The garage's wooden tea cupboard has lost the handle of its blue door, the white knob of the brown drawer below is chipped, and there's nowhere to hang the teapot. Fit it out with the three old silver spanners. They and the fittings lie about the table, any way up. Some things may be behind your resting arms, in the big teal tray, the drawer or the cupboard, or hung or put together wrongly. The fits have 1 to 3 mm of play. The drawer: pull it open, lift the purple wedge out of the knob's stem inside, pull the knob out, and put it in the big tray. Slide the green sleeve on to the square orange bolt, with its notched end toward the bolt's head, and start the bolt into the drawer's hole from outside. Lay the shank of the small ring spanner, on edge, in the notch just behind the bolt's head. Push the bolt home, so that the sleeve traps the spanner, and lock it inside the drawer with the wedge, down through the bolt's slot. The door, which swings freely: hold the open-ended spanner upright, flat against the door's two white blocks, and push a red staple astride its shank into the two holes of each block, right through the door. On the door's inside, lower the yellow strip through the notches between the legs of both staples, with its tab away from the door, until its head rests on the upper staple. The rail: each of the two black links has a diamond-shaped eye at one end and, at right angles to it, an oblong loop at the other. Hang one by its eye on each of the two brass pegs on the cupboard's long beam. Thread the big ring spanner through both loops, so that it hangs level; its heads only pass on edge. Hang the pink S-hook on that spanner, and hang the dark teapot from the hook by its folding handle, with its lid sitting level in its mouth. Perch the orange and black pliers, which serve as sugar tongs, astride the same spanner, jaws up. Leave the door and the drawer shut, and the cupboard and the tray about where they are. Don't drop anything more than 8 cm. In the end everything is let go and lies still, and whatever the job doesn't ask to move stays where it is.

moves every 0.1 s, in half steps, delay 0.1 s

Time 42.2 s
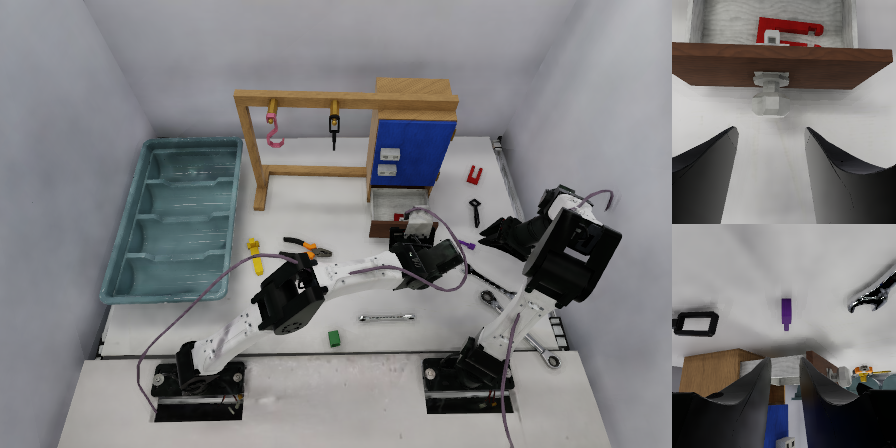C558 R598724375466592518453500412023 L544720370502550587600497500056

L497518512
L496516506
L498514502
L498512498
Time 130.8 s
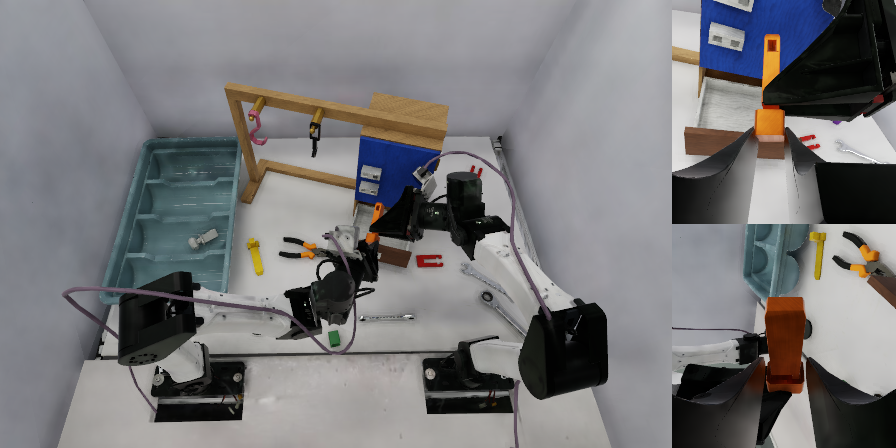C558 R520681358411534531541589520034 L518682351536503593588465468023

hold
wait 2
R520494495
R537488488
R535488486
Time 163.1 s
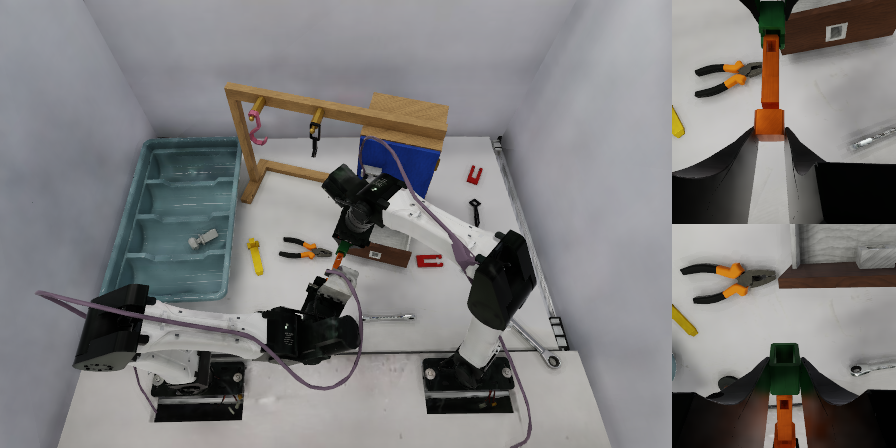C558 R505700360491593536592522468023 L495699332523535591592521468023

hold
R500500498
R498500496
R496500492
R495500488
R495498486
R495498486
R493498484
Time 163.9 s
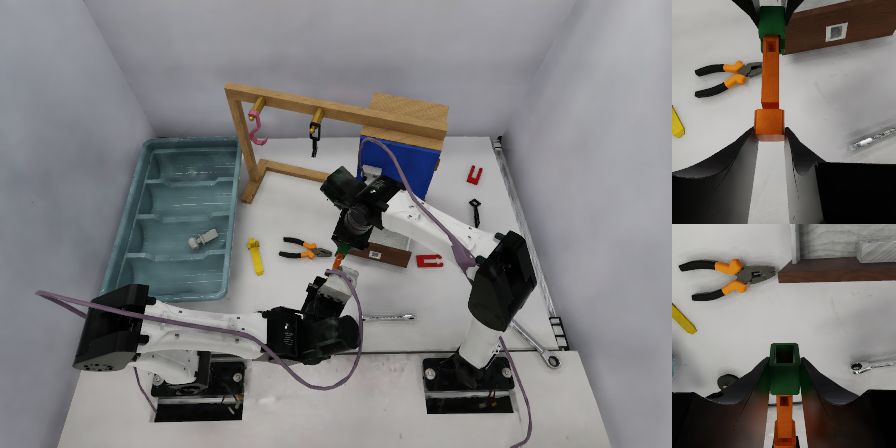C558 R505700359491593536592522468023 L495699332523535591592521468023

R493498482
R493500484
R495500484
R495500484
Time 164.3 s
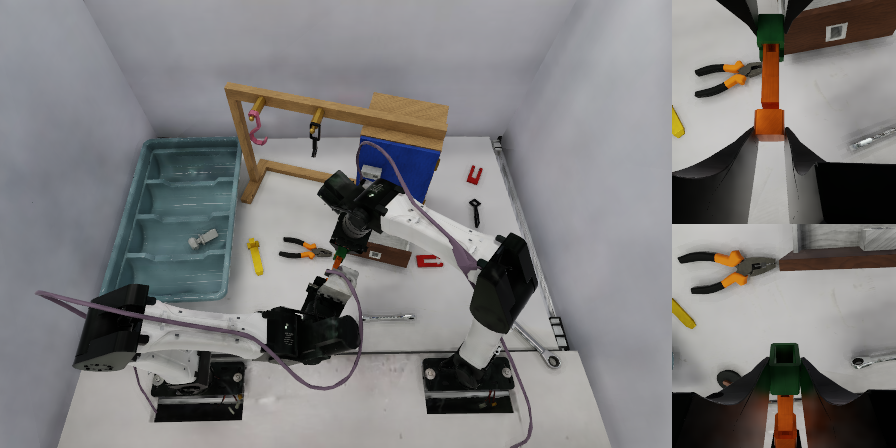C558 R504700356491593536592522468023 L495699332523535591592521468023

R495500484
R493500484
R495500484
R495500486
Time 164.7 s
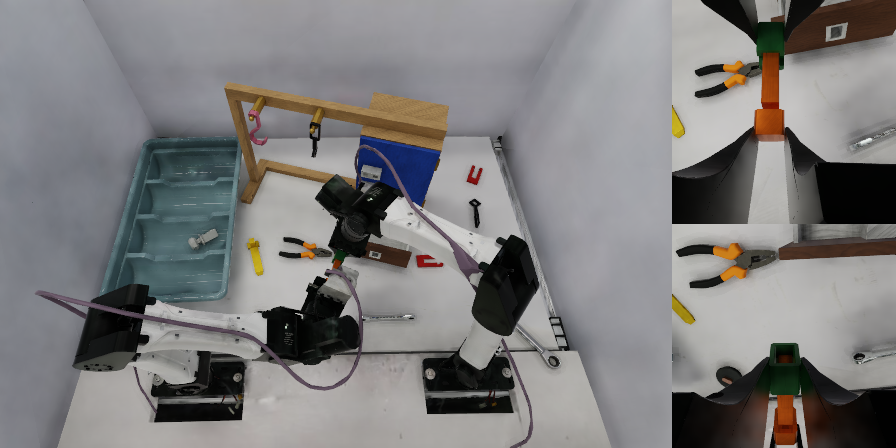C558 R503700354490593536592522468023 L495699332523535591592521468023

R495500484
R495500484
R495500484
R495500484
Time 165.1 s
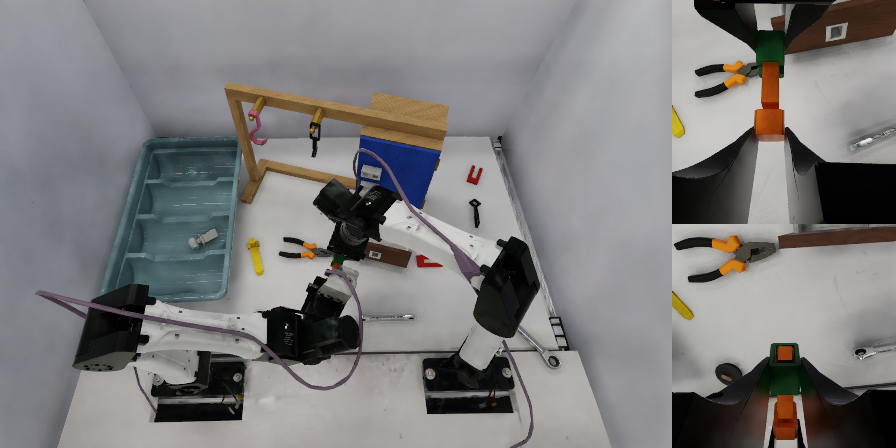C558 R502700352491593536592522468023 L495699332523535591592521468023

R495500484
R495500484
R495500484
R495500484
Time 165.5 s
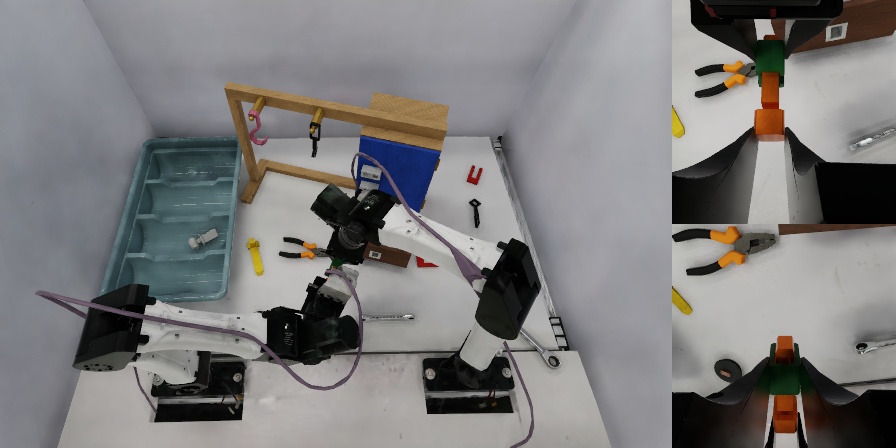C558 R501700349491593536592522468023 L495699332523535591592521468023

R495500486
R495500484
R495500482
R495500486
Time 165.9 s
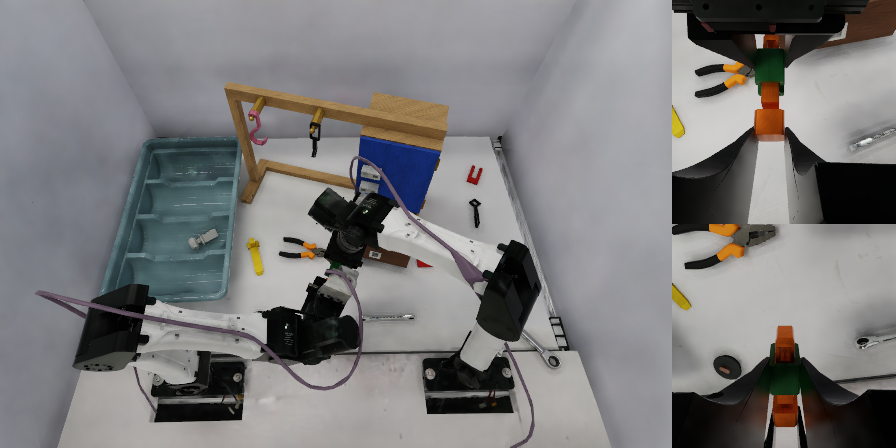C558 R501700347491593536592522468023 L495699332523535591592521468023

R495500488
R498500490
R498500492
R498500494
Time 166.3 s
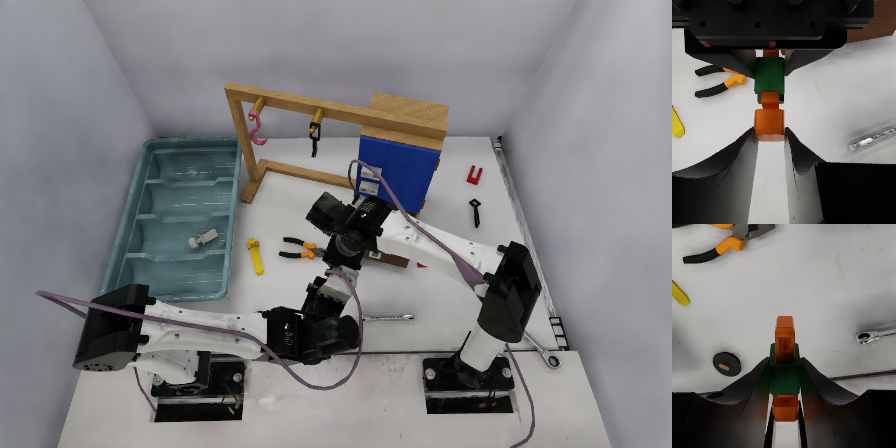C558 R500700345491593536592522468023 L495699332523535591592521468023

hold
hold
hold
R500500498500498500514
R500500498498498500514
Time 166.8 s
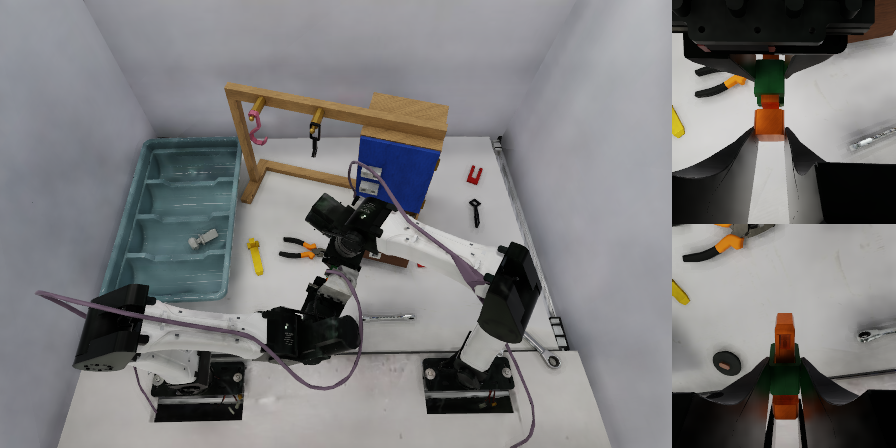C558 R500700345491593536592522468023 L495699332523535591592521468023

R500500500498498500513
hold
hold
hold
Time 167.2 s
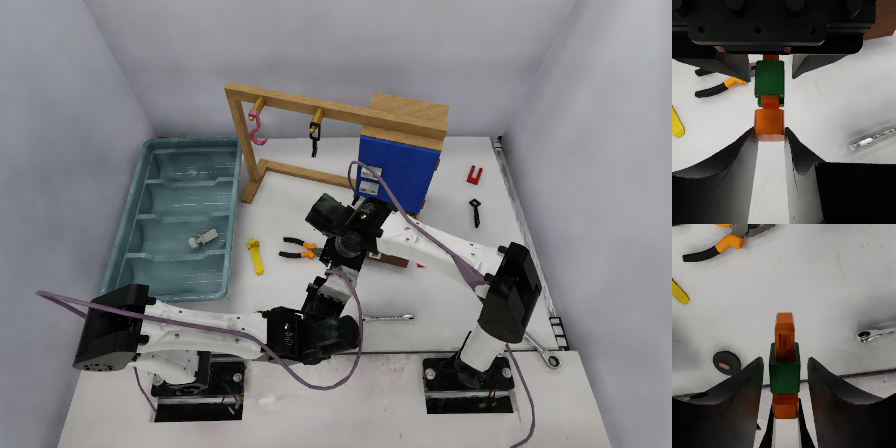C558 R500700345491593536592522468036 L495699332523535591592521468023

hold
R500488494 L516524495502498492490
R501476488 L532548489503496486490
R501464486 L543568484505494480490
R501450484502496502500 L552576492501492478490
R493434486506494508500 L562574499495494474490
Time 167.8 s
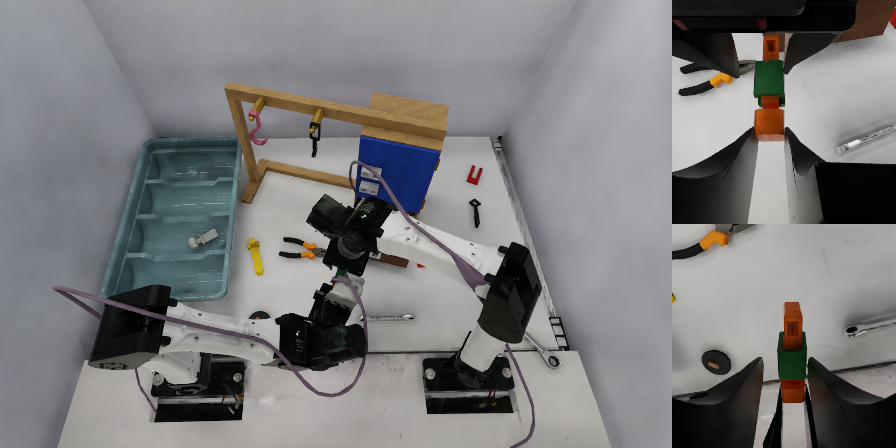C558 R502699343494594534593518468036 L500705330524533591593518469023

R499432482504494508500 L566560509493494470490
R514450489506486504500 L570556507493492470490
R524470499508476502500 L574556503493492470490
R530486505510468500500 L574556501493490472490
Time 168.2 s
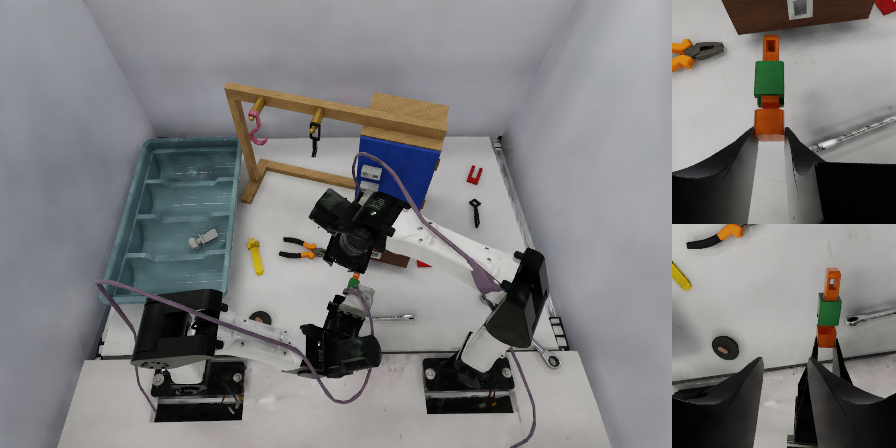C558 R502691341490593536593522471036 L508717329524534591595512471023

R541504510512460499500 L552538502495492478490
R541514520514452499500 L530518501497494484490
R539518524516446501500 L514498501497496486490
R533514528518440503500 L510490504499498488490
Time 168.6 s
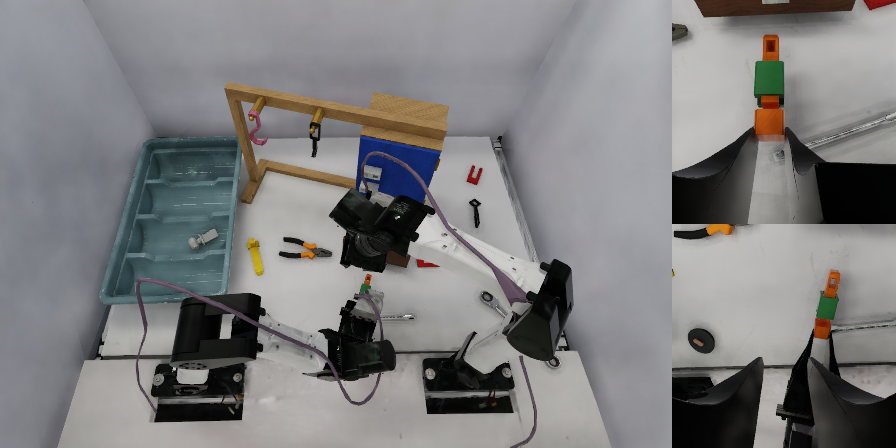C558 R511691341486591538597520487036 L515724329523534591596505473023

R529512529518438505500 L506492504500498492490
R529512531520436505500 L504494504500498494490
R527512531520436505500 L502496502
R527512529520434505500 L502496502
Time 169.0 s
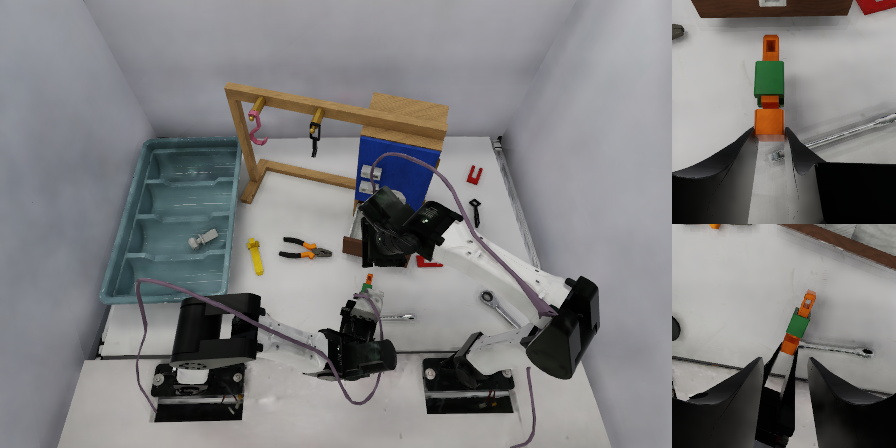C558 R520694344477589539597520512036 L516724329524534591596503474023

R527510529522434505500 L502494502
R527512531522432505500 L502496504
R527512529522432505500 L502496504
R527512531522430507500 L502494504
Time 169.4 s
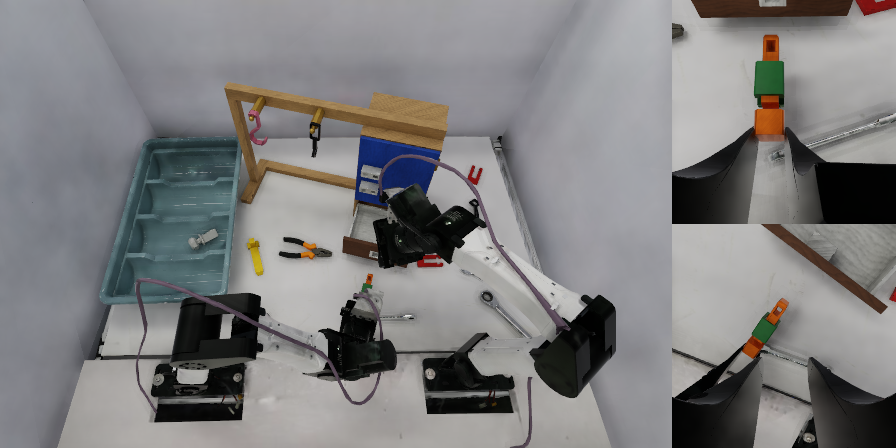C558 R529697347468587538592518536036 L516724329524534591597502474023

R527512529522430507500 L502496502
R527512529522430507500 L502496502
R527510527522428507500 L502496502
R527510525522428507500 L502496504
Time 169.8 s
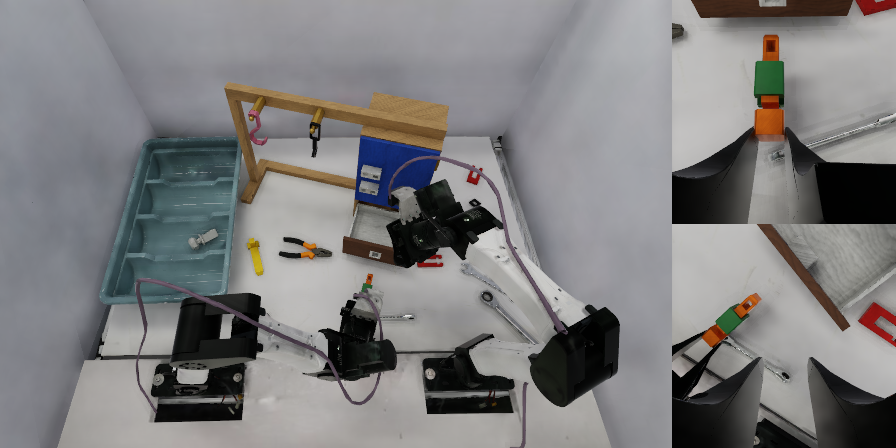C558 R537700351459585534579515559036 L516724329524534591597502474023

R529512525522428507500 L502496504
R529520519520428505500 L502496502
R531526515516428505500 L502496502
R531528511514428505500 L502496502
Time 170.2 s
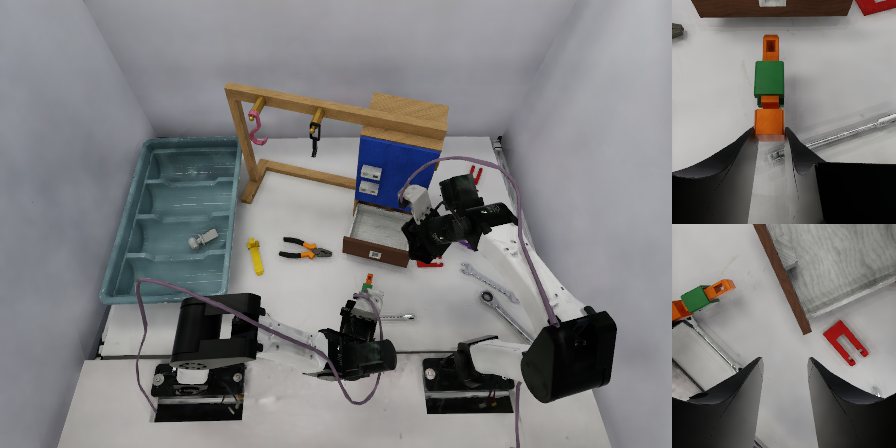C558 R545701355451581531561507579036 L516724329524534591597502474023

R514520505510444508500 L502496502
R506516508510448510500 L502496502
R499510512512452509500 L502496502
R499510514511458512500 L502496502
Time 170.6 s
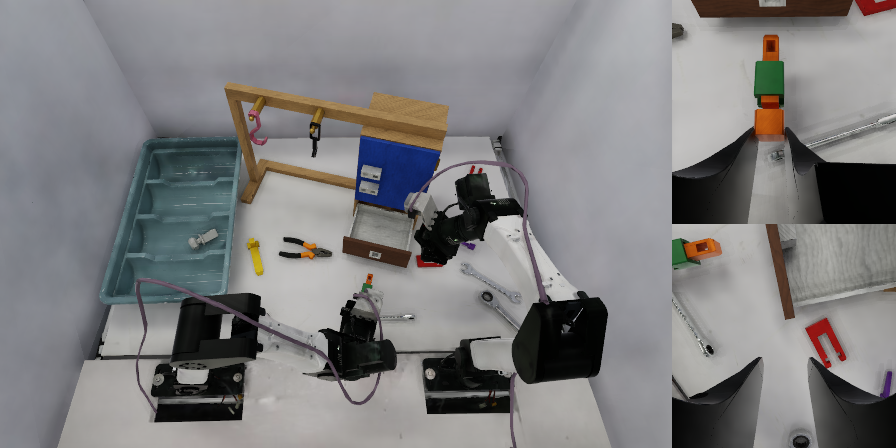C558 R551705356446581522541503591036 L516724329524534591597502474023

R491508516507470512500 L502496502
R479502517507478512500 L502496502
R471500515507484512500 L502496502
R471502517505490514500 L502496502
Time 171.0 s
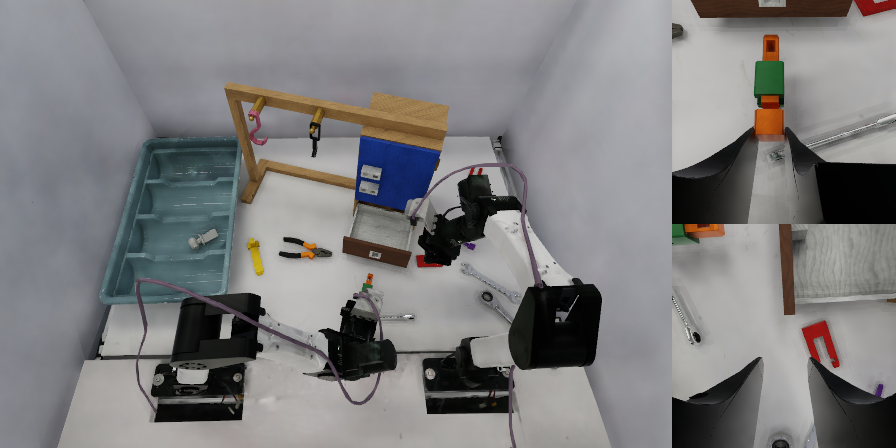C558 R553708356444581516530502595036 L516724329524534591597502474023

R467506518505490514500 L502496502
R467510518503492514500 L500496502
R469512513501492512500
R472510509501494512500
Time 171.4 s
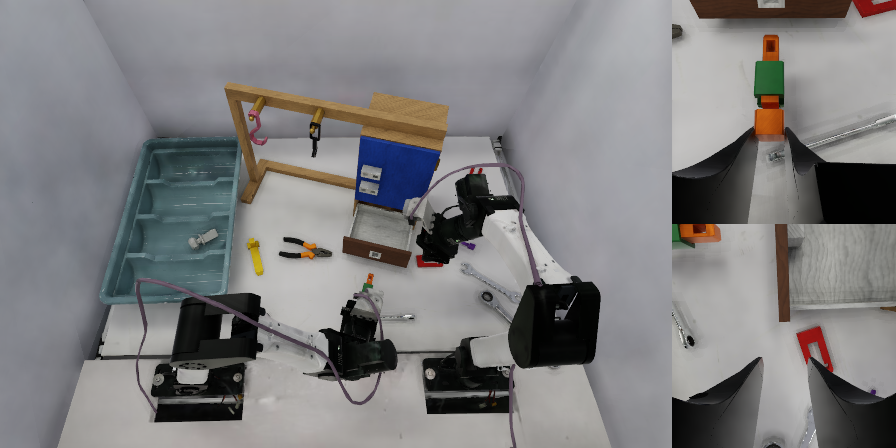C558 R552708358444581517528499596036 L516724329524534591597501474023

R476510505499494512500
R478508503497496512500
R478506501497496512500
R478506501497496512500
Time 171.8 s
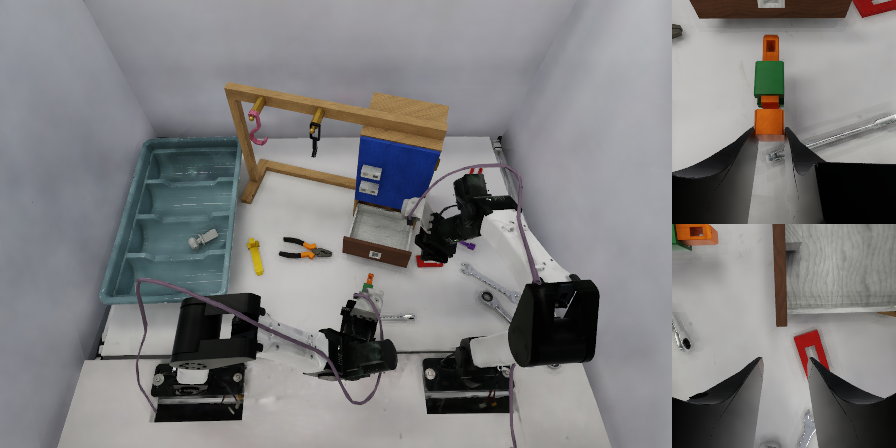C558 R551709359444581518528498596036 L516724329524534591597501474023

R478506501497496512500
R478506501497496512500
R478506501497496512500
R480506501496496510500
R484504501498496508500
R490502500498498506500
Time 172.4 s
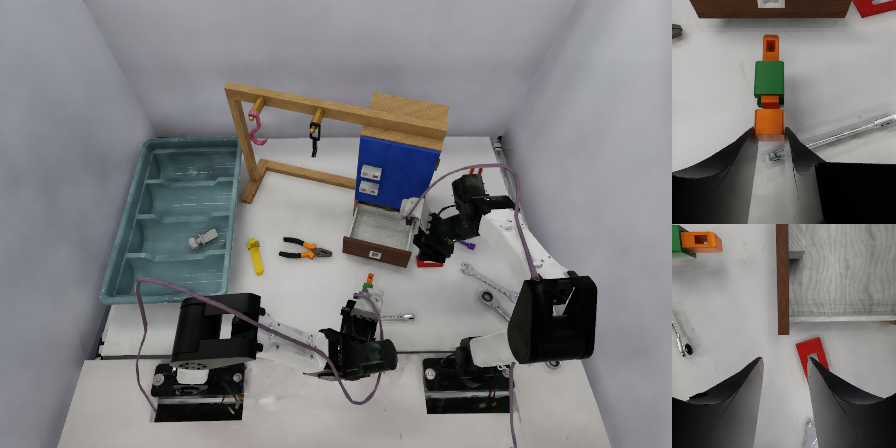C558 R550710359441579516526500597036 L516724329524534591597501474023

R496500500
hold
hold
hold
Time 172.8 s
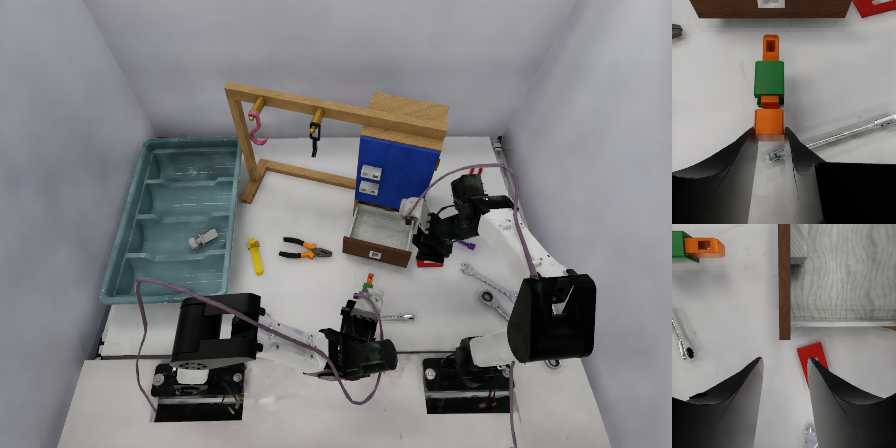C558 R549710359439578515526501597036 L516724329524534591597501474023

hold
R494506500
R488512503
R486514503
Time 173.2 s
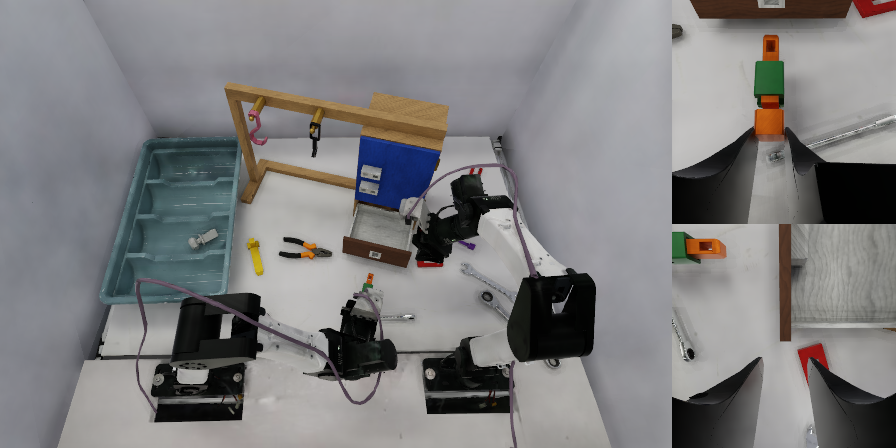C558 R548710359439578515525501597036 L516724329524534591597501474023

R484516505
R484514507
R486512509
R486512507
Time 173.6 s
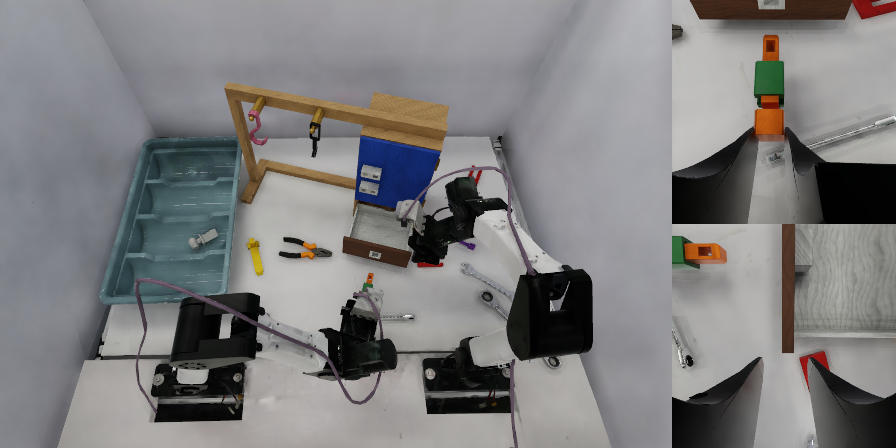C558 R546712359438577514525502597036 L516723329524534591597501474023

R490508506
R496506504
R500502504
R502502504
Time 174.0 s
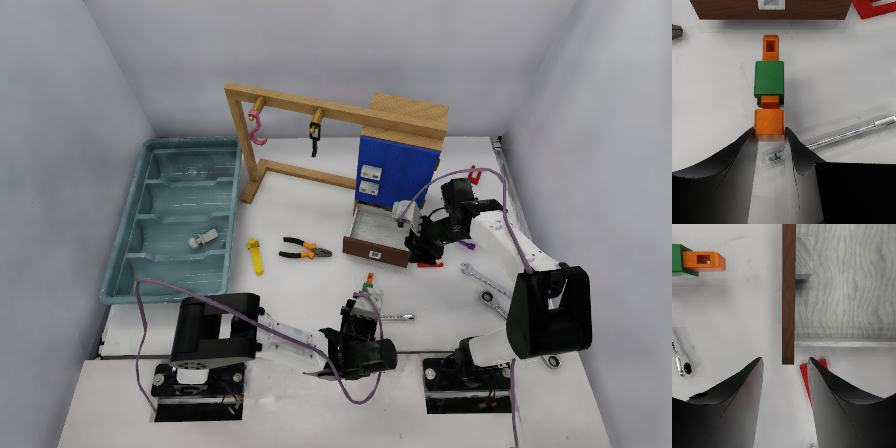C558 R545713359438577514525502597036 L516723329524534591597501474023

hold
hold
R496508502
R492512504
R490516504
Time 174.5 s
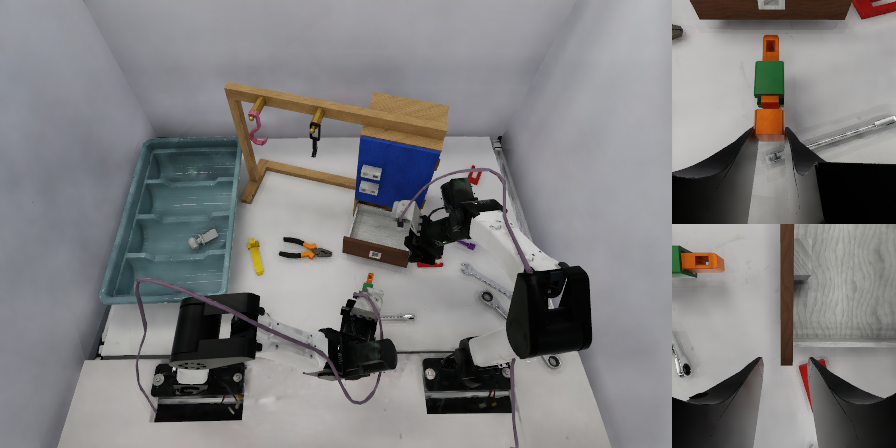C558 R544714360438577515525502597036 L516723329524534591597501474023

R494514504
R494514506
R494514508
R494514508
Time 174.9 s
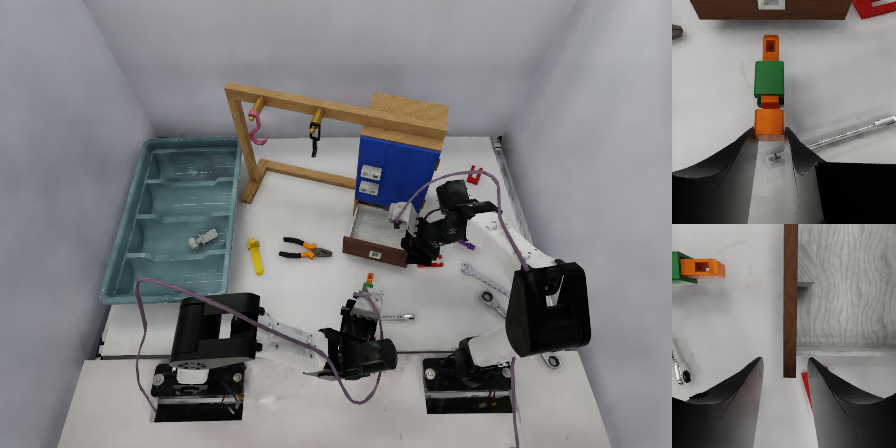C558 R542716360437577514524502597036 L516723329524534591597501474023

R498510508
R502506506
R504502506
R504504504
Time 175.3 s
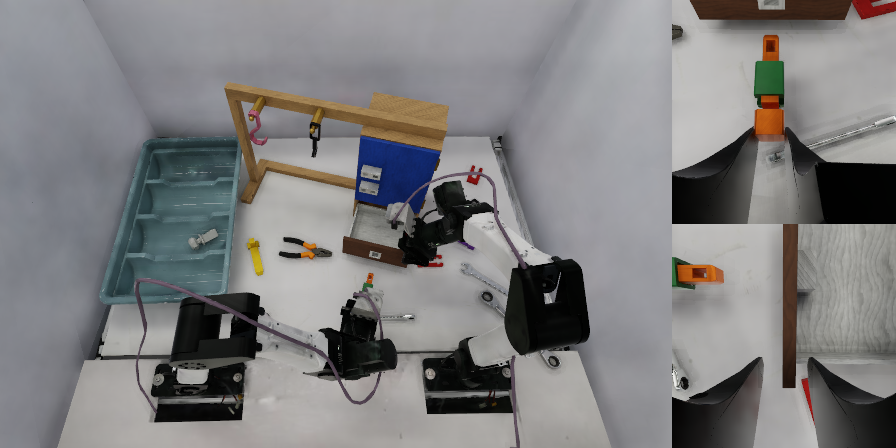C558 R541717360437576514525503597036 L516723329524534591597501474023

R506502504
R506504504
R506502504
R506504504
R506502504
R506504504
R506504504
R506502504
R506504502
R506504502
R506504502
R506502504
R506502504
R506502504
R504502504
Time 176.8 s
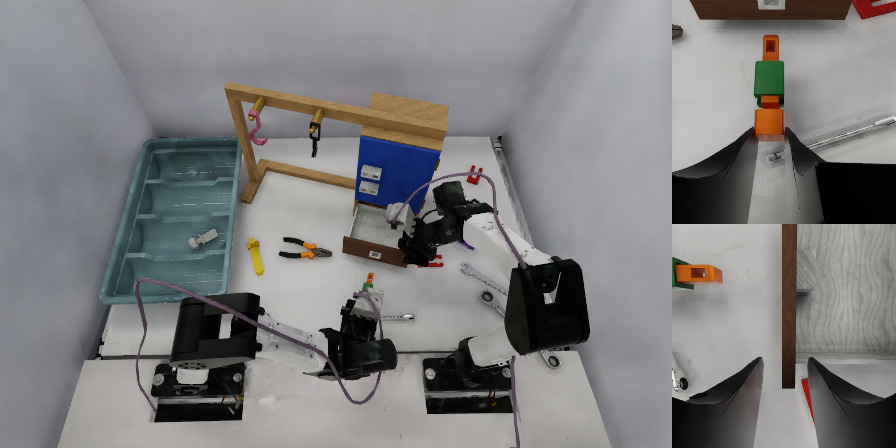C558 R541717360437577514525502597036 L516723329524534591597501474023

R504502504
R504502504
R504502504
R504500502
R504500502
R504500502
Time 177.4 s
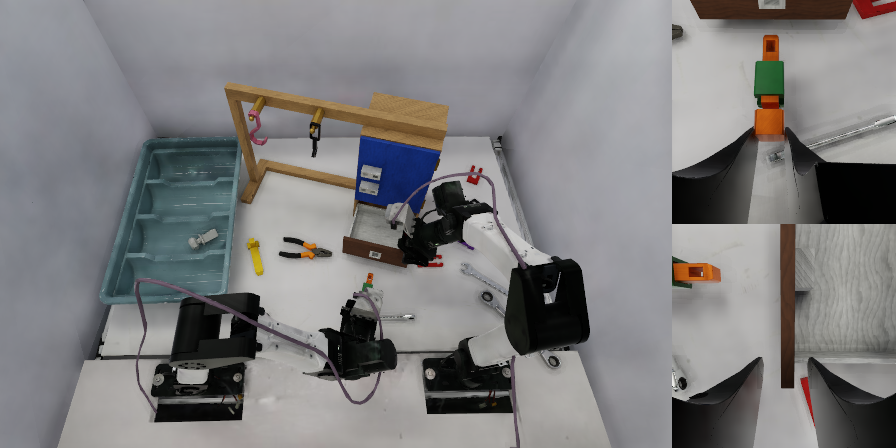C558 R542717360438577515525502597036 L516723329524534591597501474023

hold
R502500502502500500463
R502500502502500500463
R502500502502500500476
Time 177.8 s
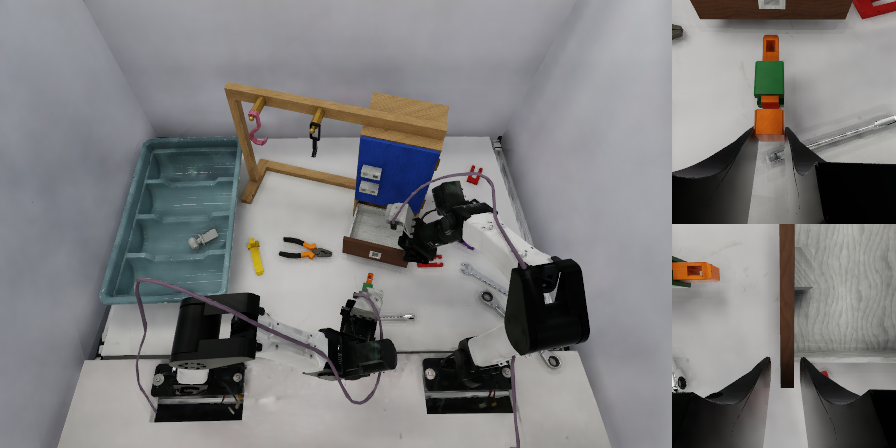C558 R542717361439578515525501597017 L516723329524534591597501474023

R500500494498500500491
R500500494498500500491
R500500494498500500491
R500500494 L505500518
R502500494 L510500534
R500500494 L512500543
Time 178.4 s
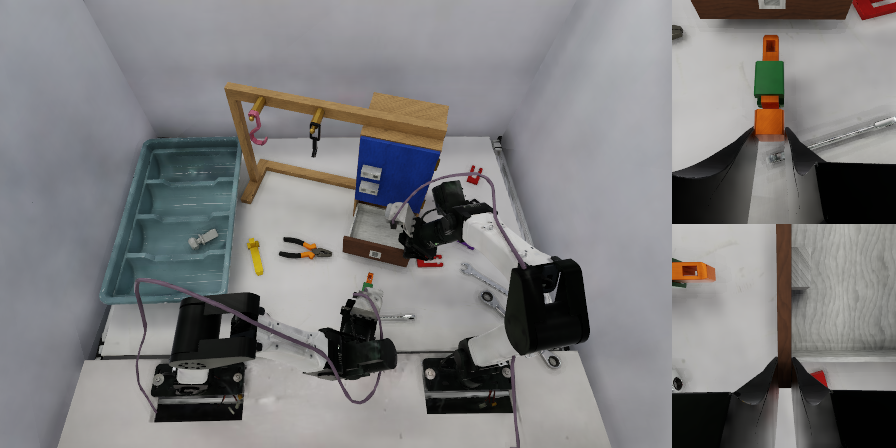C558 R542717361439578516526500597009 L516723330524533591597500475023

R500500496 L514504539
R500500496 L519510527498508504490
R500500494 L523514515496510504490
R502500496 L523518511494512506490
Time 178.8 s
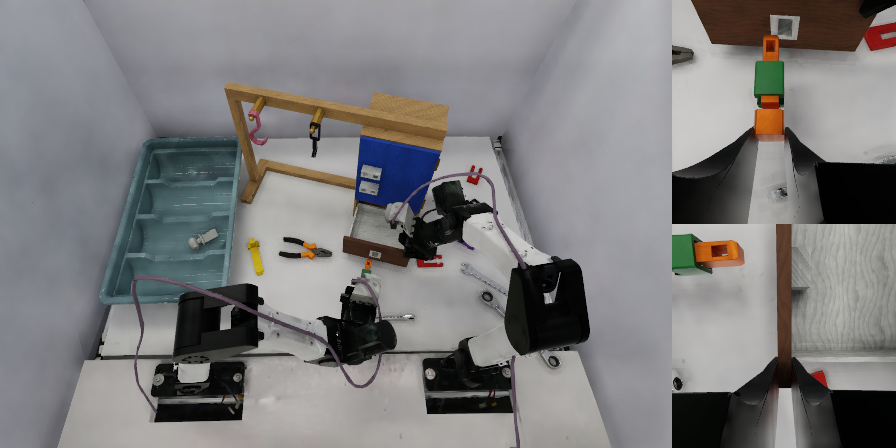C558 R542717361439578516526500597009 L516721338521531593598498479023

R500500494 L521522511494512506490
R500500494 L518524505494510506490
R500500496 L518526499494510506490
R502500500 L518526493494510506490
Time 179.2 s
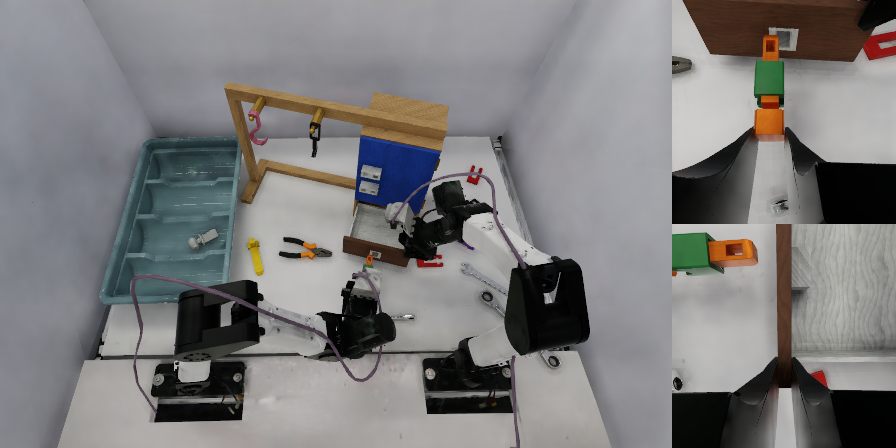C558 R542717361439578516526500597009 L517720340521530593598498479023

R504500506 L518526493494510506490
R504498508 L518524493494510506490
R504498508 L516524493494510506490
R504498508 L516524493494510506490
R502498508 L516524493494510506490
R502500508 L516524493494510506490
R500498504 L516524493494510506490
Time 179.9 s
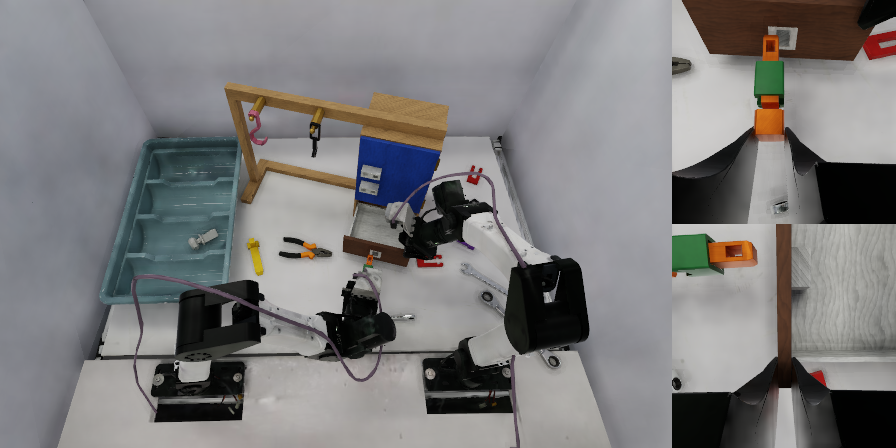C558 R542717362439578516526500597009 L517720340521530593598498478023

R502498502 L516524493494510506490
L516526493494510506490
L516526493494510506490
L516526493494510506490
L514526493494510506490
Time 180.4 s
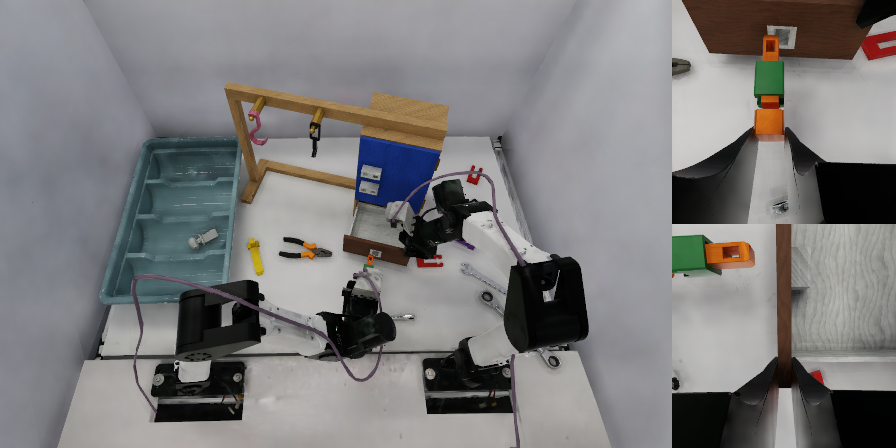C558 R542717362439578516526500597009 L517720340522530593598498478023

L514526493494510506490
L514526491492510506490
R498500496 L512528491492508506490
R498498496 L512528491492508506490
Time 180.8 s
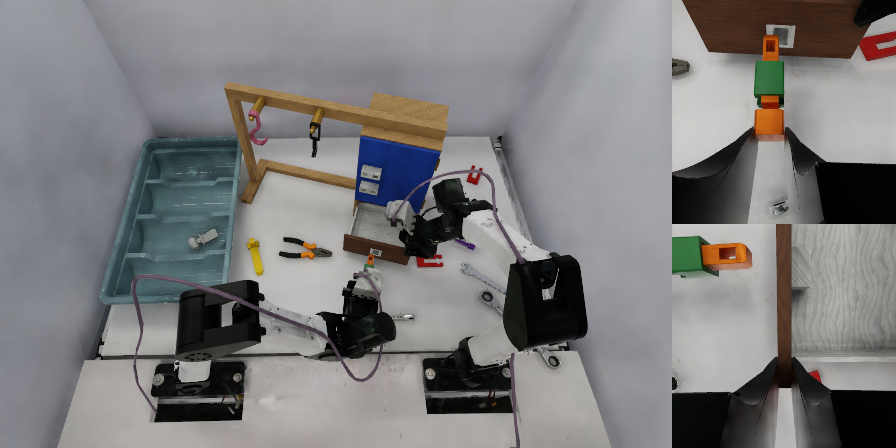C558 R542717363439578516526500597009 L517720340522530593597498478023

R498500496 L512526493494508506490
R500500496 L512526493494508508490
R500500496 L512526493494508508490
R500500496 L512526491494508506490
R498500496 L512526493494508506490
R498500496 L512528493494508506490
R500498496 L512526493494508506490
R500500496 L512526493494508506490
R500500496 L512526493494508506490
R498498496 L512526493494508506490
R500500496 L512526493494508506490
R500500496 L512524493494508506490
R500500496 L510514496496506504490
R498498496 L510502496
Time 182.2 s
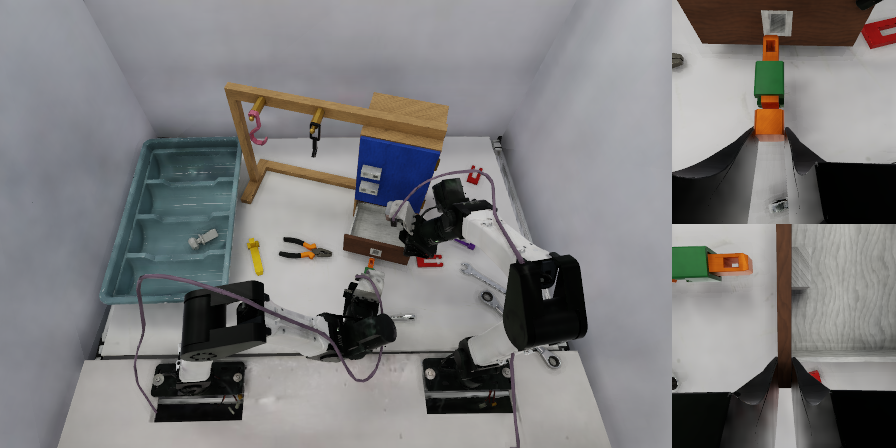C558 R542717363439578516526500597009 L518723340523533592597500476023

R498500496 L508496498
R498498496 L508496500
R500498496 L506496500
R500500498 L508496506
R500500500 L509498512
R500500500500500500491 L509498512
L509496516498502498490
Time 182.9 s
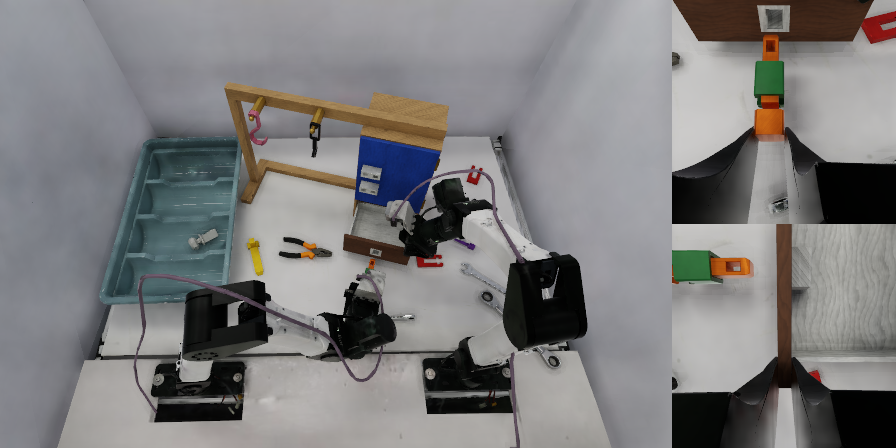C558 R542717363439578515525501597009 L518724340523533591597501475023

L511496516
L513494513
L512492509
L512492503
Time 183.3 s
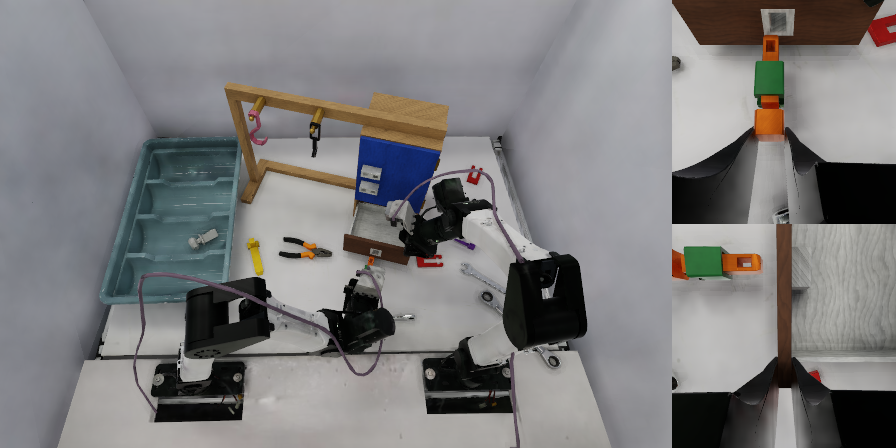C558 R542717363439578515525501597009 L518725342523535591597502475023

L514492501
L512492501
L512492501
L512490501
L512490501
L512490501
L512490501
L512490501
L512490501
L512490501
L510492502
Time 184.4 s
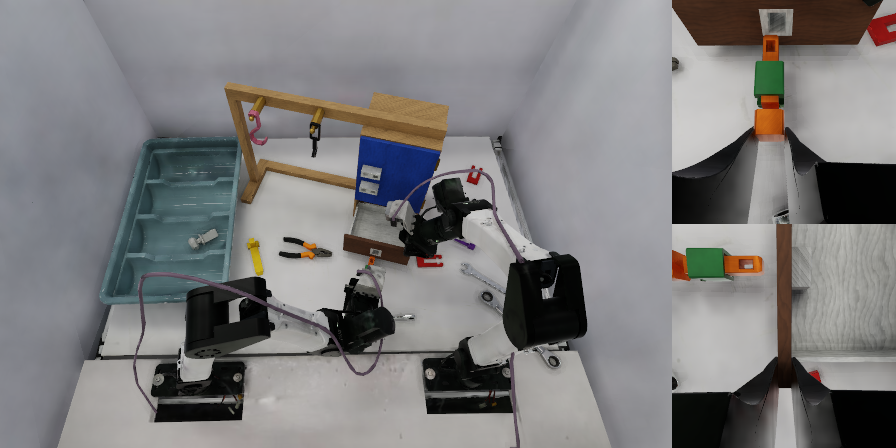C558 R542717363439578515525501597009 L518725342524535591597502474023

L508492502
L504496502
hold
hold
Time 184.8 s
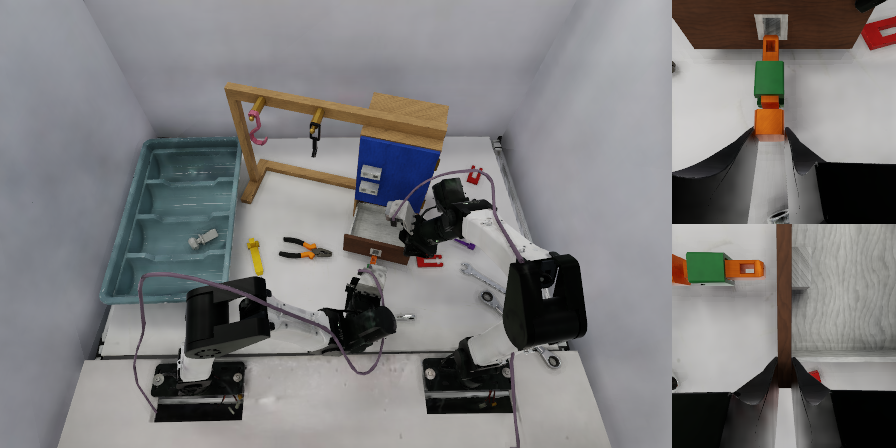C558 R542717363439578515525501597009 L519724342524534591596501474023

L504496506
L505494512
L507494516
L505496514
L502498506
hold
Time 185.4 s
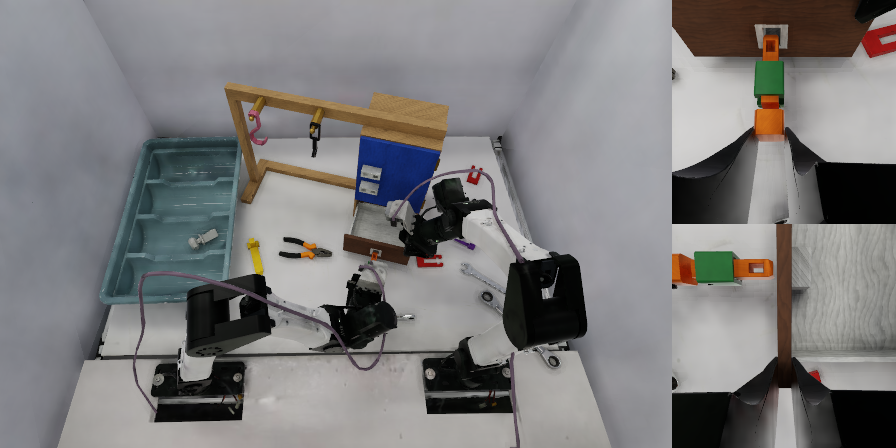C558 R542717363439578515525501597009 L520723344524534591597500474023

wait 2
L502498502
L502498506
L504498508
L505498512
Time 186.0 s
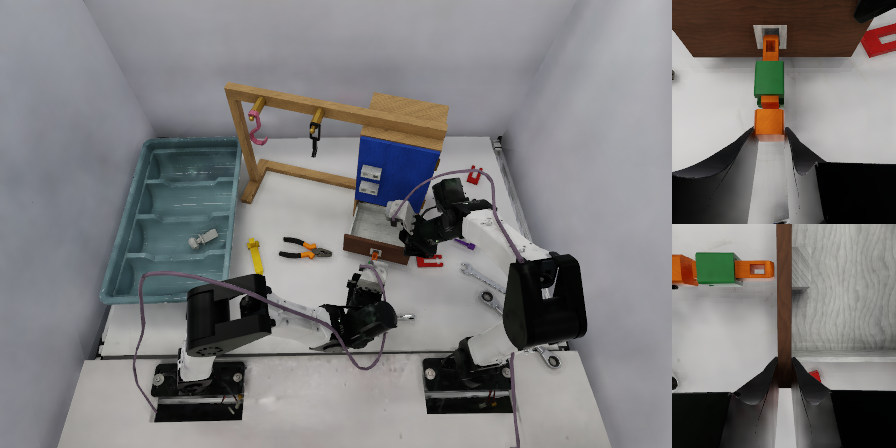C558 R542717363439578515525501597009 L520723344524534591596500474023

L505498512
L505500512
L505500514
L507500518
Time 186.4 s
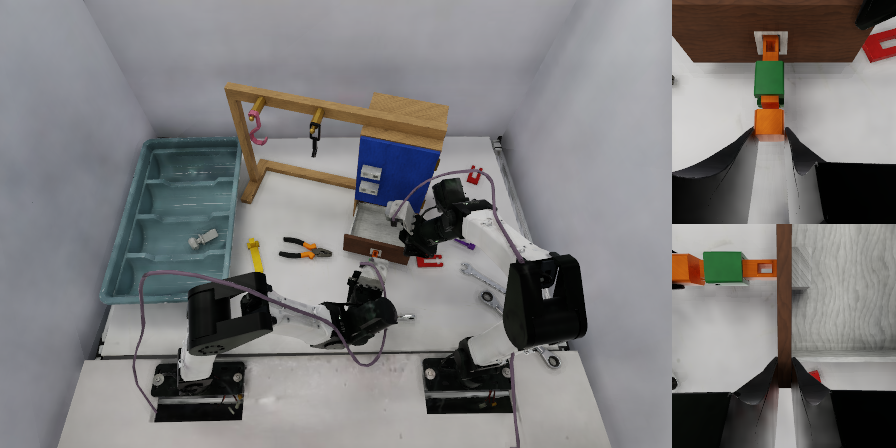C558 R542717363439578516525500597009 L520723346524534591597500474023

L507498516
L507498518
L507500516
L507500514
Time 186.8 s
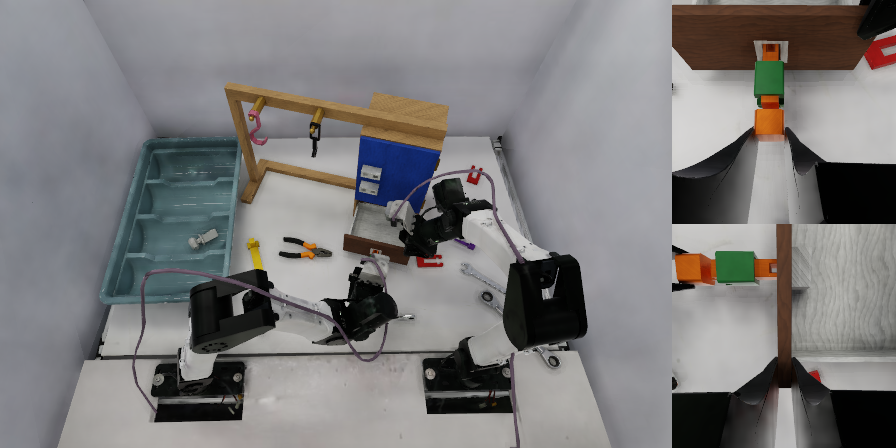C558 R542717363439578516525500597009 L521723348524534591597500474023

L507500516
L507498516
L507498516
L507500516
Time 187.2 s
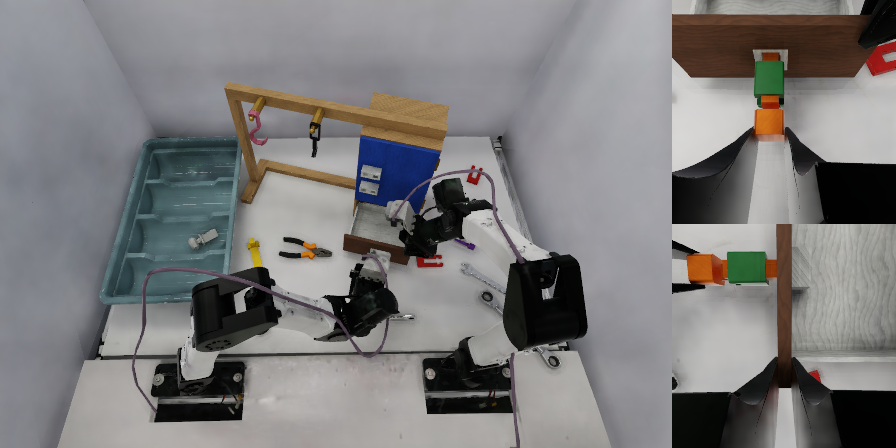C558 R542717363439578516525500597009 L522723351524534591597500474023

L504500510
L504500506
hold
hold
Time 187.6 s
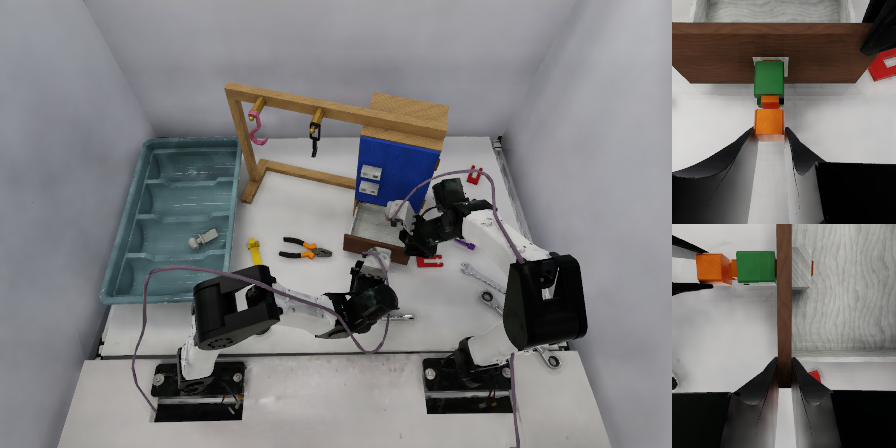C558 R542717363439578516525500597009 L522723352524534591597501474023

hold
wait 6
L500500500500500500514
L500500500500500500514
L500500500500500500513
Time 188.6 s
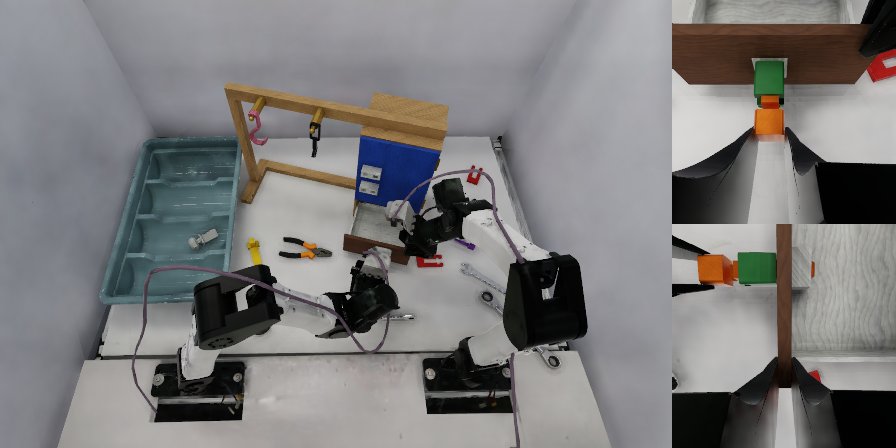C558 R542717363439578516525500597009 L522723352524534591597500474028

hold
L494506498
L494506498
L494506498
L491496486
L489486474
L484476463
